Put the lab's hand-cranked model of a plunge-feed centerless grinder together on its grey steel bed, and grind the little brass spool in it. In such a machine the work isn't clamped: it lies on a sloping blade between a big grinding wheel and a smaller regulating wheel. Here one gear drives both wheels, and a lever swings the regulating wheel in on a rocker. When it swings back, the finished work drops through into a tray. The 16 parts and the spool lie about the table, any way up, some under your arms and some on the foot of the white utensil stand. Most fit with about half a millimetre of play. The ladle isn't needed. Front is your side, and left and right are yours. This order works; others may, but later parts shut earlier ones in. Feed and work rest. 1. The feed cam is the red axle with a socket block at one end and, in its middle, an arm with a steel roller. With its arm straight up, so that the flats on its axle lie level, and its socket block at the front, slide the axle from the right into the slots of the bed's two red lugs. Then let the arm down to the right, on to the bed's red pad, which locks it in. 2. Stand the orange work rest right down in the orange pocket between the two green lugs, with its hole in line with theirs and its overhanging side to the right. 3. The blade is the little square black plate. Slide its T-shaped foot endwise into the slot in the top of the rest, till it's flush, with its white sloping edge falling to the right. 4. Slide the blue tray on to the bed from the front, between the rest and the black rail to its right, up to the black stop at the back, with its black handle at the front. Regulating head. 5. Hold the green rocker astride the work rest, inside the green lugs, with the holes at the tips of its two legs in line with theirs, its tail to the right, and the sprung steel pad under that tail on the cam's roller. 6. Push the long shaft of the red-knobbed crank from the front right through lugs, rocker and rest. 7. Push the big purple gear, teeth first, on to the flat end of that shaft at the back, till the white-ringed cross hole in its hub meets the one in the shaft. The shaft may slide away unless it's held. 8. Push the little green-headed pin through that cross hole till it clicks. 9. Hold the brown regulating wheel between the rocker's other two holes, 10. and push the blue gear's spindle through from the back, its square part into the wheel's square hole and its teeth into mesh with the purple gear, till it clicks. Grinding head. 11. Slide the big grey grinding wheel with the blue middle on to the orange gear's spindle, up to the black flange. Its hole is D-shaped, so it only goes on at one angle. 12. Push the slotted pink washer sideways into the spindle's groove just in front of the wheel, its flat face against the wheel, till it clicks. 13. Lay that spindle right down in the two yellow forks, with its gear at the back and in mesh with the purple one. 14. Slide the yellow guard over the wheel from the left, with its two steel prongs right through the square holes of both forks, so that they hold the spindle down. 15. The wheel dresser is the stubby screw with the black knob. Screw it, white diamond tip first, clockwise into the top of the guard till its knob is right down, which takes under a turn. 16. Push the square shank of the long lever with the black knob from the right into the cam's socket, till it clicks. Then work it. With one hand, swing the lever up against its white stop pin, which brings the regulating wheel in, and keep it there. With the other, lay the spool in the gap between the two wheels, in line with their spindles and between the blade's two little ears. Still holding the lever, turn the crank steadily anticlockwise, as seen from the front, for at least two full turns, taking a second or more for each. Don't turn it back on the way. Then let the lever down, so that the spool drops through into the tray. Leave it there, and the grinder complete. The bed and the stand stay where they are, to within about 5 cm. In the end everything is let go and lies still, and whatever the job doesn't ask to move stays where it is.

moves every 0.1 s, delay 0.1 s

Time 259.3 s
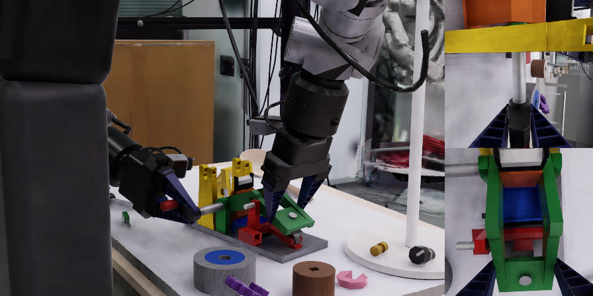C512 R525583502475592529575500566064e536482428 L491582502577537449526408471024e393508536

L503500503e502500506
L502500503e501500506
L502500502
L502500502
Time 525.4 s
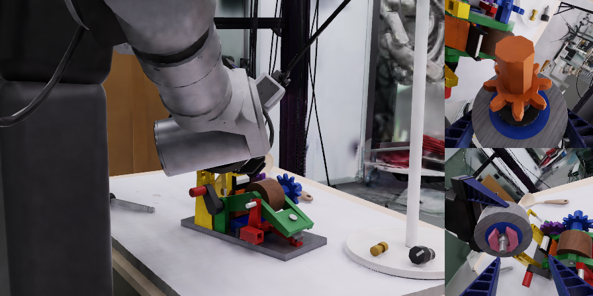C512 R506550498512517598574564480058e489490380 L503548514550560437567427485090e406497571

R509514499490501502500 L502498515503507502490
R508513500490500502500 L501498515503508502490
R504510499493500501500 L503498511502505500490
R504510499493500501500 L502501511502504501490
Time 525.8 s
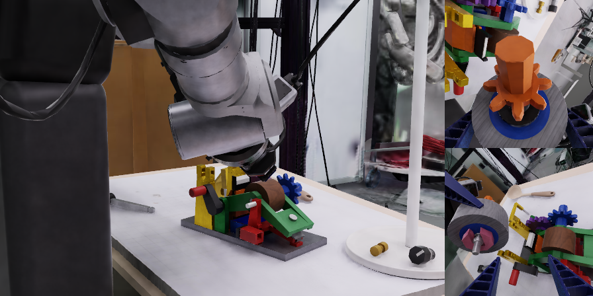C512 R510554499513528595573563472058e493489380 L503548518543562434566429476090e411495575

R506514499491501502500 L500502511502507502490
R509513500490501501500 L501502514502508502490
R508513500490500501500 L500502514502508502490
R505509499493500501500 L501501510502505501490
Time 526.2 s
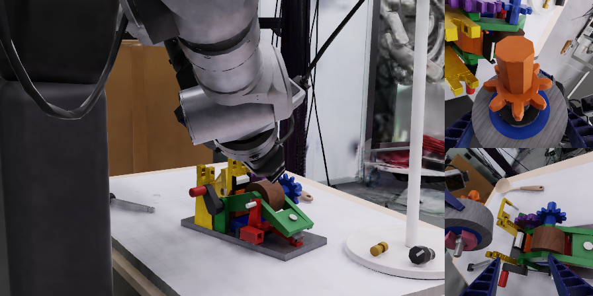C512 R514558500513540591571560463058e498489382 L502548522532565431565432467090e417494578

R505509499493500501500 L502504509501506501490
R505512498492500501500 L500508508501509502490
R506511499493500501500 L501509509502508502490
R505511498494501501500 L501507507501507502490
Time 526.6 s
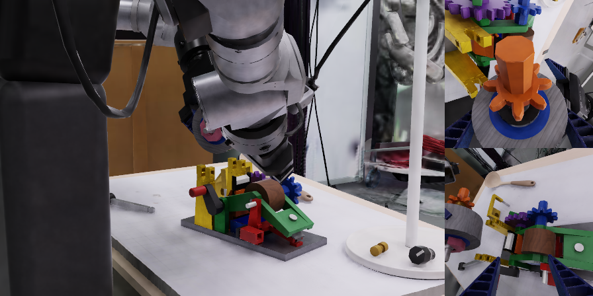C512 R517560501513546588570558459058e502488384 L501551525524567429563434459090e422493579

R502508497496500500500 L501507506500506502490
R499505497 L502507504500506502490
R498505496 L502507503501506501490
R499505495 L503505503501505501490
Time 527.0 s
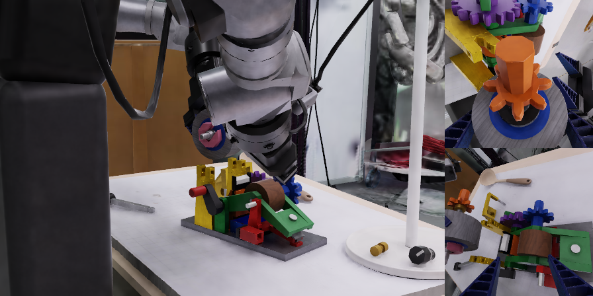C512 R518561502513549586570557457058e504488385 L500554526515568428561436453090e429493579

R498505495 L502505503500505501490
R498505495 L502505503500504501490
R499506495 L502504503500503501490
R499506495 L502503502
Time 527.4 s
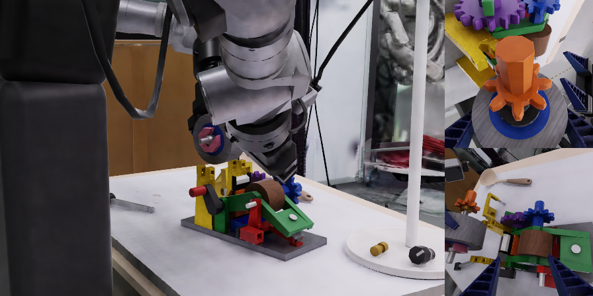C512 R518560502513549586570557457058e505488385 L500556527509568427558437449090e434493578

R499506495 L502503500500501500490
R499506495 L502504500
R499506495 L502504501500502500490
R499506495 L502504501
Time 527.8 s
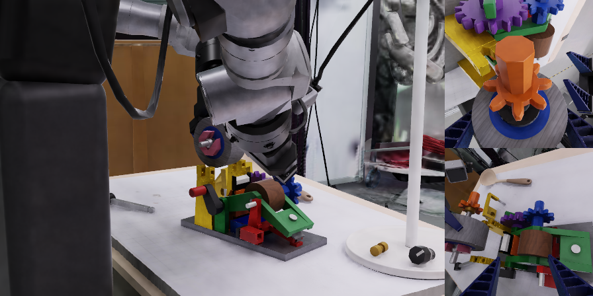C512 R518561502513549586570557457058e505488385 L500558527507568427557437447090e436494577

R499504496 L503504500501501500490
R499503497 L503504500501502500490
R499502498 L503504501
L502504501500501500490
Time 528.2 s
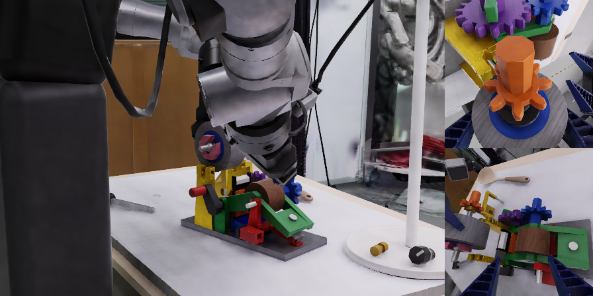C512 R518562501513550586570556457058e504488385 L501560527505568427556437446090e438494576

L501504501
L502502501
L502501501
L502500501
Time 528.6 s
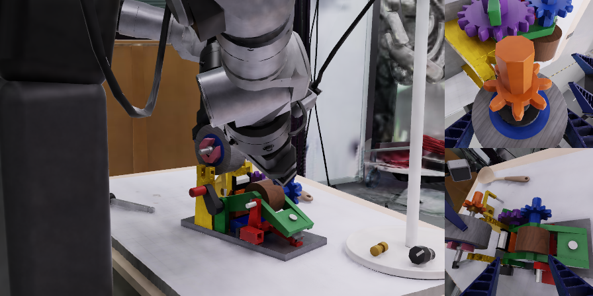C512 R517562501513550586570556456058e504488385 L501561527504568427556438445090e439494576

L502499501
L502499501
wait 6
L500501500501501501490
hold
L500502499502501502490
L499504500503501502490
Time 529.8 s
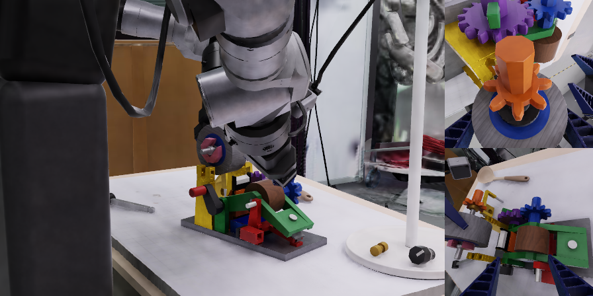C512 R517562500513550586570556456058e504488385 L501561528503569428557440444090e440494576

L499504499503501501490
L498504499
L499503499
L500503500
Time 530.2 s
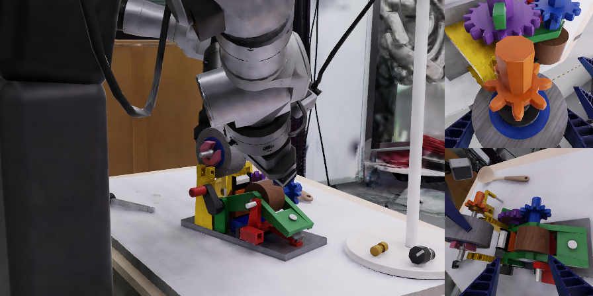C512 R517562500513550586570556456058e504488385 L501562527501571430557442442090e441494575

L500505500
L500505500
L500504499
L500503500
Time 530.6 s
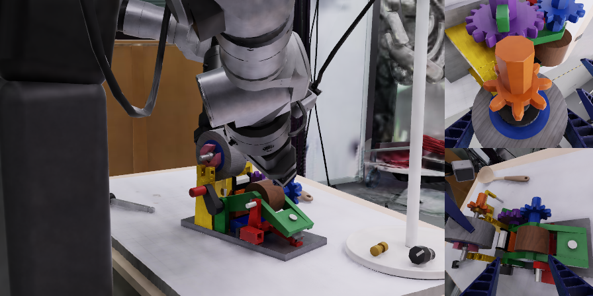C512 R517562500513550586570556456058e504488385 L501564527501571430557442442090e441494575

L500503500
L500504500
L500504499
L500504500
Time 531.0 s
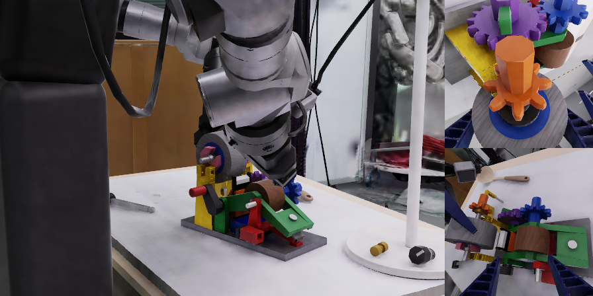C512 R517562500513550586570556456058e504488385 L501565527501571430557442442090e442494574

L500504500
L500504500
L500503499
L500503500
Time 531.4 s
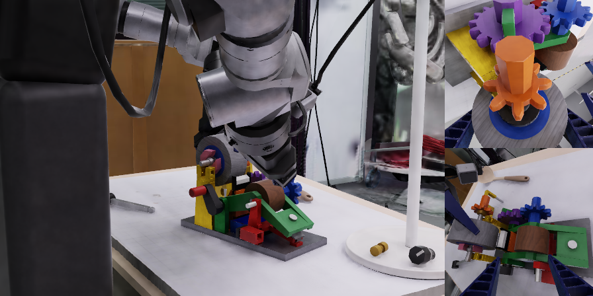C512 R517562500513550586570556456058e504488385 L501566527501571430557442442090e442495574

L500504500
L500505500
L500505499
L500503500
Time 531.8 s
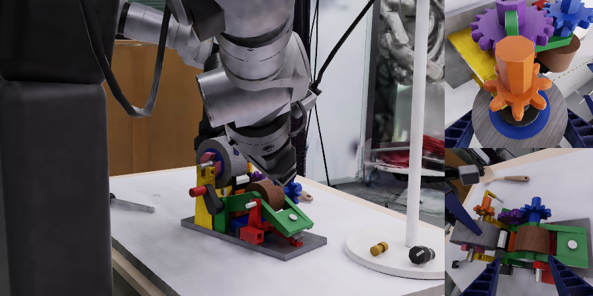C512 R517562500513550586570556456058e504488385 L501568527501571430557442442090e443495573

hold
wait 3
L500501500
L500502500
L500503500
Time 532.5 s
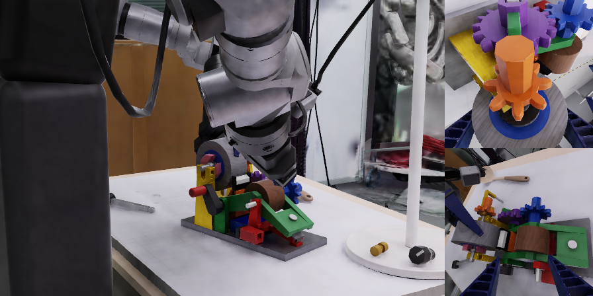C512 R517562500513550586570556456058e504488385 L501568527501571430557442442090e443495573

L500503500501500501490
L500503500
L500503500
L500503500
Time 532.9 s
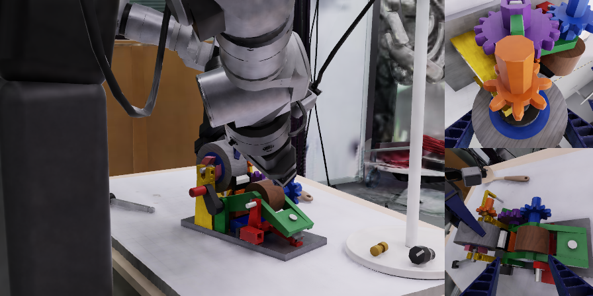C512 R517562500513550586570556456058e504488385 L501569527501572430557443441090e443495573

L500503500
L500504500
L500505500
L500503500
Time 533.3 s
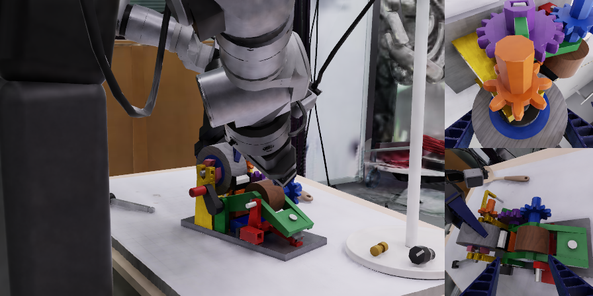C512 R517562500513550586570556456058e504488385 L501571528501572430557443441090e444496572

L500503500
L500504500
L500503500
hold
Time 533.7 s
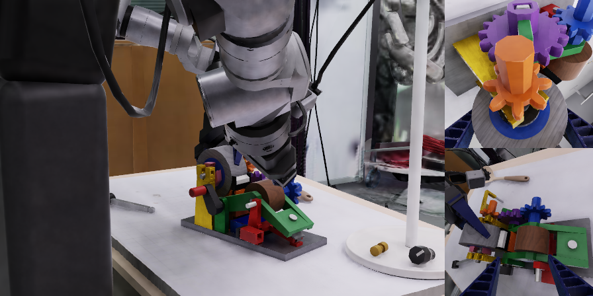C512 R517562500513550586570556456058e504488385 L501572527501572430557443441090e444496572

hold
hold
hold
R505502498499501499486 L500501500500500500514
R510504495498502497486 L500501500500500500513
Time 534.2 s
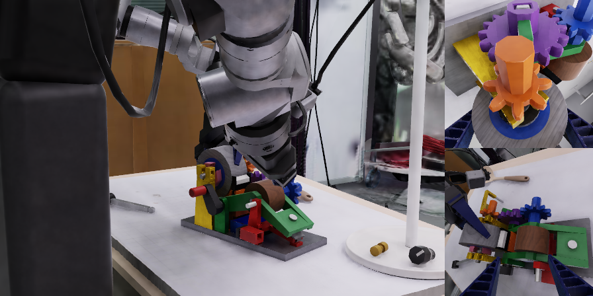C512 R518562500514551585570556456052e504488384 L501572527501572430557442441090e445496572

R513504493497502497492 L500500500500500500512
R512503494497502497500
R513503494498502496500
R512503494498502497500
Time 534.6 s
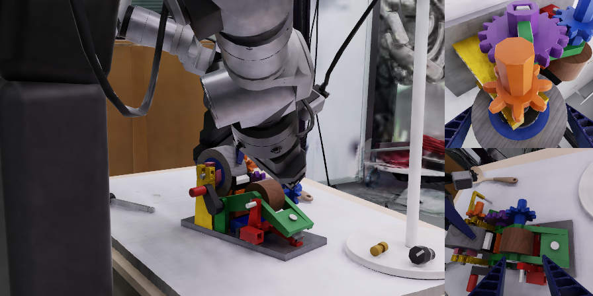C512 R522564497518553583571551452044e504488384 L501572527501572430557442441102e445496572

R512504494498502497500 L500496504
R513503494498502496500 L500493507
R513504493497502497500 L500492509
R513504494497502497500 L500492508
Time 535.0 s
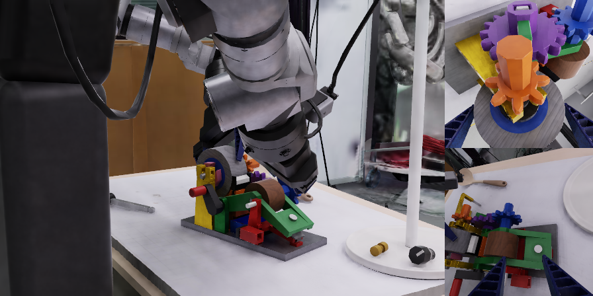C512 R528566494523555580572545448044e502488383 L501570529500572430557442441102e444495573

R514504494498502496500 L500491508
R513504494498502497500 L501491509
R512504494498502497500 L501492509
R513503494498502497500 L500492508
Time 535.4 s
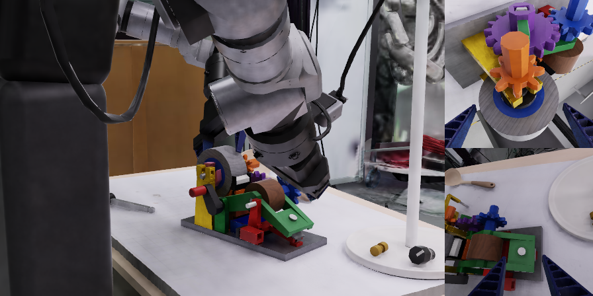C512 R532568492527557578573540445044e501488383 L501567532500572430557442441102e444494574

R512504494497502497500 L500493508501500499500
R512504494497502497500 L500493507501501498500
R512503495498502497500 L500494507501502498500
R513504494498502497500 L499494507501502498500
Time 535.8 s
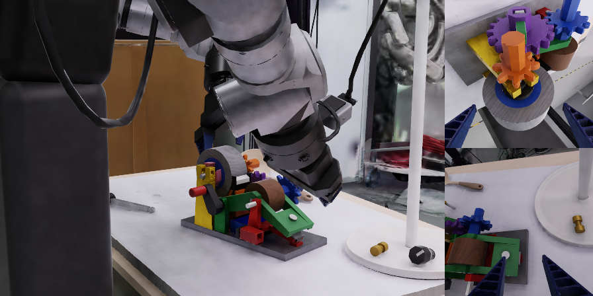C512 R538570489532559574573535441044e501489383 L501565534501572431555442440102e443492576

R513504494497501497500 L500493507501502497500
R512504494497501497500 L500493506501502497500
R513503494497502496500 L499494506501502497500
R513504494497502496500 L499495506501501498500
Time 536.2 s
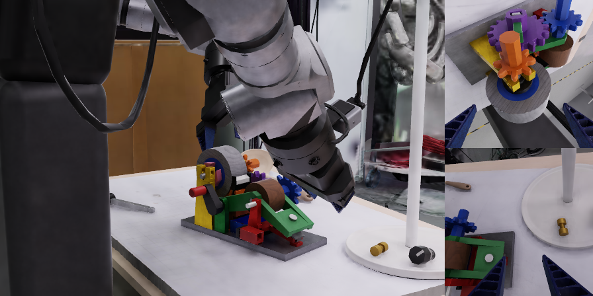C512 R543572486536560571573529438044e501489384 L501562537502574432551441437102e442491577

R512504494498502497500 L499495506501502498500
R513504494498502497500 L499496505501502497500
R513504494497502497500 L500496505502502496500
R512504494497502497500 L499497506502503496500
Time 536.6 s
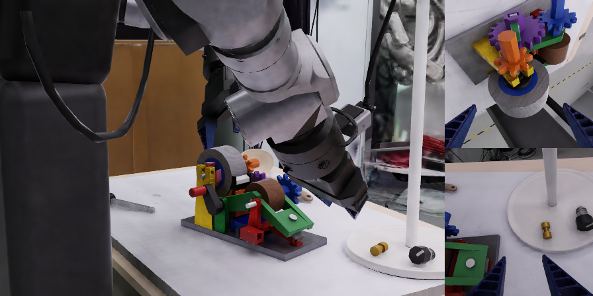C512 R548574482542562567572522435044e500491385 L501560539503575434546440434102e441490579

R513503495497501497500 L499496506502503496500
R513503495497501497500 L499496506502502497500
R514503495497502497500 L500497505502502497500
R513504495498502497500 L500497505502502496500
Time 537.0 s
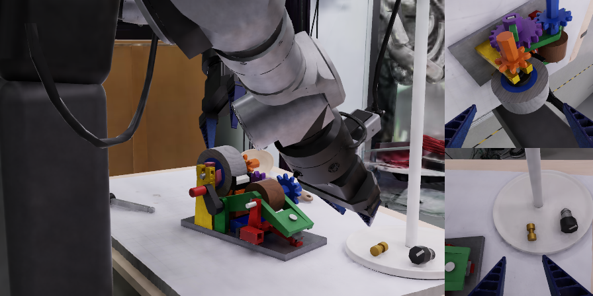C512 R552576480545563564572517433044e500491385 L501559540504576436541440431102e439489580

R513503495498502497500 L499498506502503496500
R513504495497502497500 L499499507502503497500
R513504495497501497500 L499499506502502497500
R514503496497501497500 L499498507502503497500
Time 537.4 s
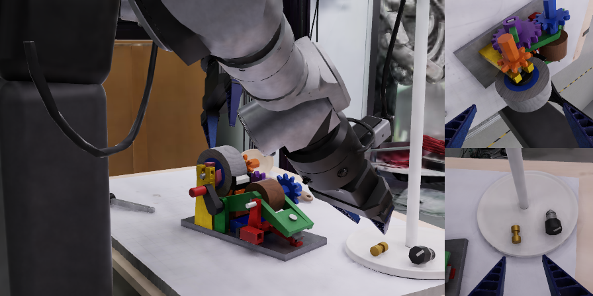C512 R557578477549564560571511430044e500493387 L501558542505578437535440428102e438488581

R514503495497502497500 L499499507502503497500
R514503496498502497500 L500499507502502497500
R514504495497502497500 L500499507502502496500
R514503496497501497500 L499499506502503496500
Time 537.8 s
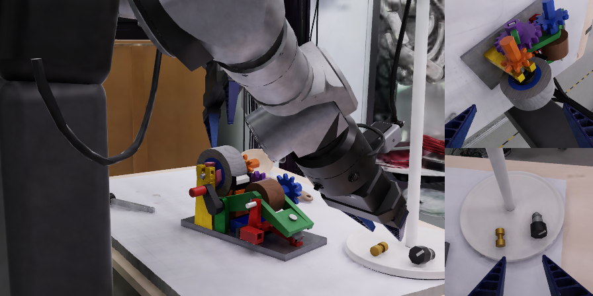C512 R563580474554564555569504428044e500494389 L501557545507579440528440425102e437487582

R513505500498501498500 L499500508502504496500
R512507503 L500500510503504495500
R512507506499501498500 L499501512504504495500
R512508505 L499500511503505495500
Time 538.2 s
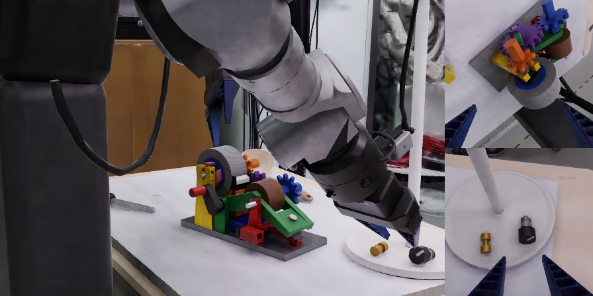C512 R568583474556564552568500427044e502496392 L501557548508581442519442421102e435486583

R510507505499500499500 L499500509503504495500
R506503503 L499501512504505494500
R501500503 L499501514505507493500
R500499502 L499500516505507492500
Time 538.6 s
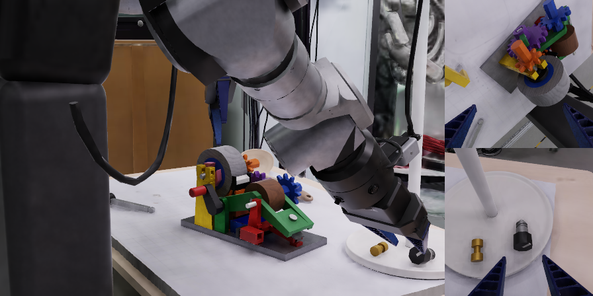C512 R571585475557564551568499427044e503497394 L501557552510583446508445417102e434485584

R500499502 L499500516505507492500
R500499502 L499501516506508493500
R500499502 L499500516506508493500
R500499502 L499501516506508493500
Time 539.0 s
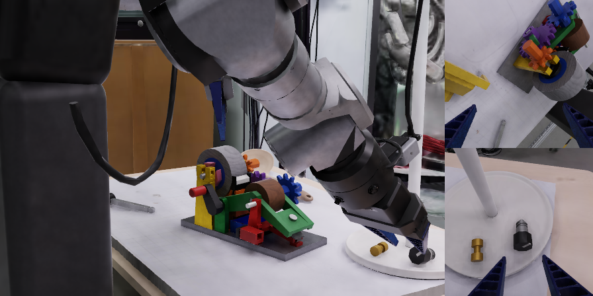C512 R571585475557564551568499427044e503497394 L501558558514586451492452413102e431484586

R500499502 L498502516506508493500
L499502515506508493500
L499503515506508493500
L499504515506508493500
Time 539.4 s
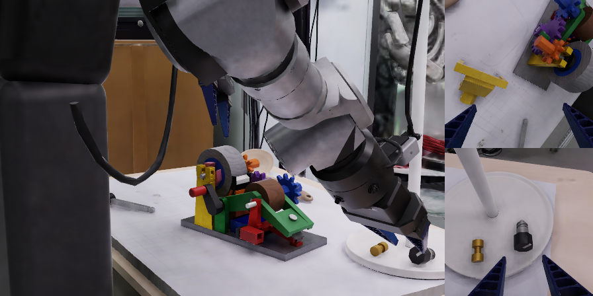C512 R571584475557564551568499427044e503497394 L501558565518589457474462411102e428482587

L498505515506508494500
L498507514507508494500
L498509513507508494500
L497510511506508495500
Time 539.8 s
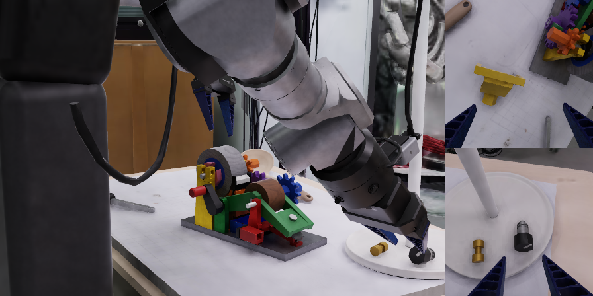C512 R571584475557564551568499427044e503498394 L501560570521590463462473412102e426481588

L497511510506509495500
L498512508507508495500
L497512507506507496500
L497508504504506498500
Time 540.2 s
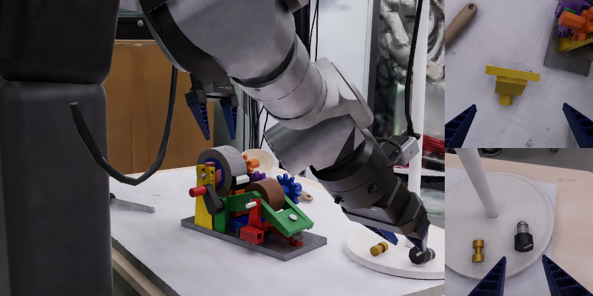C512 R571584475557564552568499427044e503498394 L501565573524592469449485415102e424482588

L498508505504505498500
L499509505504505497500
L497509504504505498500
L497508502504505498500
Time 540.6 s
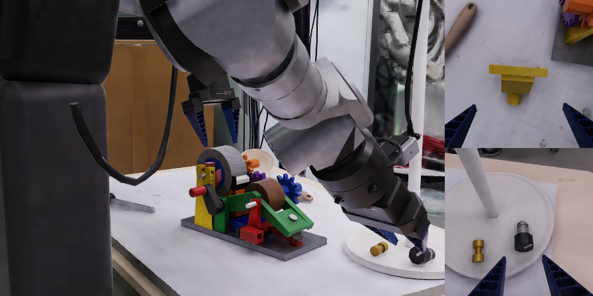C512 R571584475557564552568499427044e503498394 L501568576525593473441493419102e423482587

L499507501503504498500
L498506501502503499500
L499506500
L499507500501501500500
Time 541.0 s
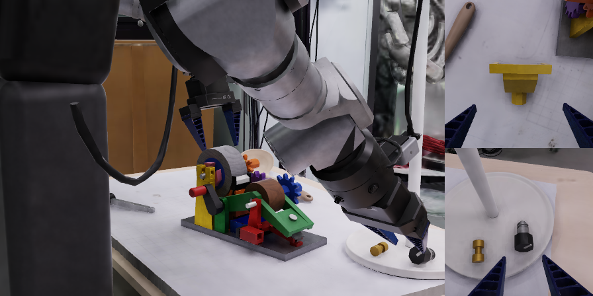C512 R571584475557564552568499427044e503498394 L501570576527593475438497422102e422483587

L500506499
L500505499
L500505499
L501505500501501499500
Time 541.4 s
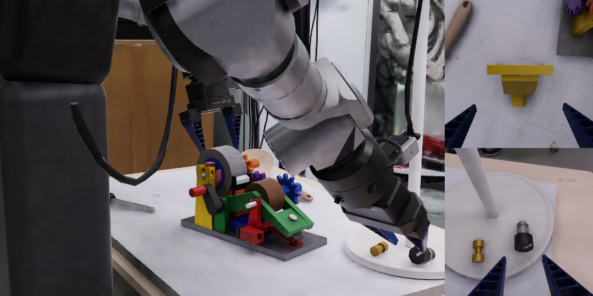C512 R571584475557564552568499427044e503498394 L501572576526593476437498422102e423484586

L501505499
L500506499
L499506499
L499506499
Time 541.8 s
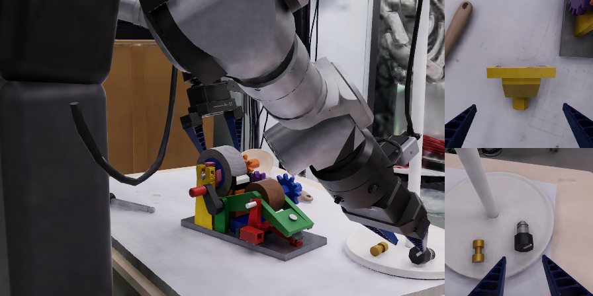C512 R571584475557564552568499427044e503498394 L502574576527593476436499423102e423485586

L500505499501501500500
L500505499
L500503500
hold
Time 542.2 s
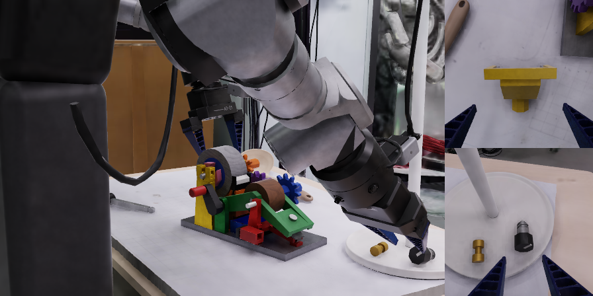C512 R571584475557564552568499427044e503498394 L502575575527594477436500423102e423486585

hold
hold
hold
R504504503500501501500 L500500500500500500465
R506507505 L500500500500500500465
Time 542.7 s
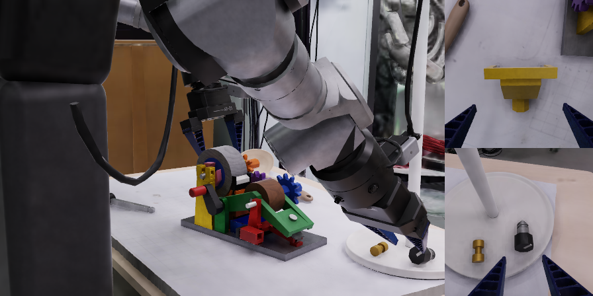C512 R571585476556565551568500426044e503498395 L502576575527594477436500423091e423486585

R508508505501501501500 L500500500500500500477
R506508503 L500500500500500500495
R506507502 L501503498
R505506503 L502506497
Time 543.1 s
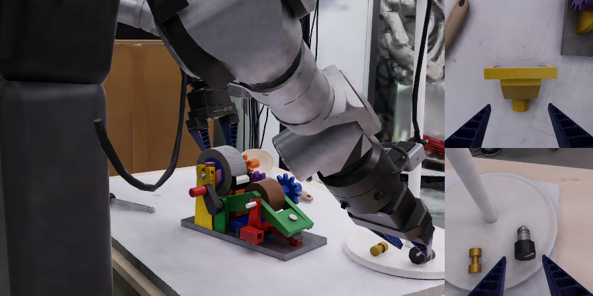C512 R574588478556565552567501426044e505499399 L502576575527594477436500423068e424486585

R505506503 L502508497
R504505503 L501507499
R504505502 L501506499
R503504502 L501505499
